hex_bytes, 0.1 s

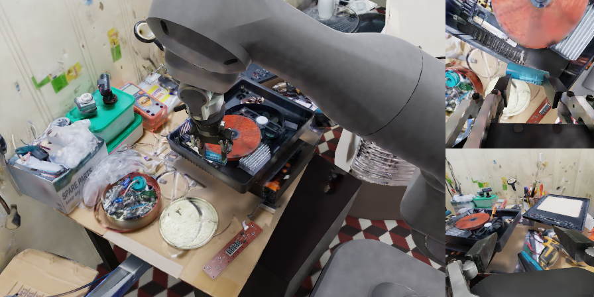R 386 611 819, -90 22 37, 37 -4 93, 88. L -20 679 581, 5 98 18, 98 -2 -20, 44. Camera 833, 0 74 67, 100 0 0

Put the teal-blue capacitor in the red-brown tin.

8008008008008008000007DC7467F08307FB72AFFF
